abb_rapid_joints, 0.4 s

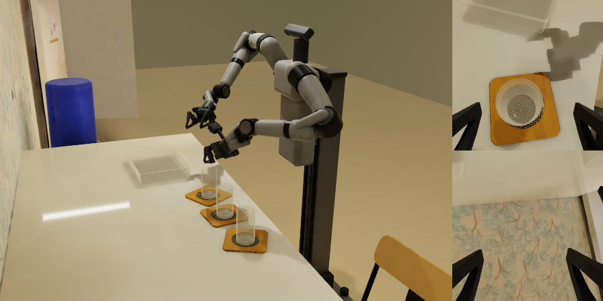R joints -56 92 -89 -124 -109 15 9, 364 -207 243, 70 54 -46, -51 83 21, 80. L joints -23 67 -48 -139 34 33 -19, 353 19 176, 22 -71 -67, -95 -32 2, 87. Camera 931 1690 852, -33 -88 -34, -94 35 0
T_ROB_R: MoveAbsJ [-55.9,91.7,-89.2,-123.7,-109.1,14.5,8.6], vmax, fine, tool0;
T_ROB_R: g_MoveTo 80.1;
T_ROB_L: MoveAbsJ [-22.7,66.6,-48.0,-139.0,34.1,33.2,-18.8], vmax, fine, tool0;
T_ROB_L: g_MoveTo 86.5;

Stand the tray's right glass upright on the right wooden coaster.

T_ROB_R: g_MoveTo 80.8;
T_ROB_L: MoveAbsJ [-29.2,71.9,-52.0,-139.6,38.4,29.0,-17.1], vmax, fine, tool0;
T_ROB_L: g_MoveTo 87.2;
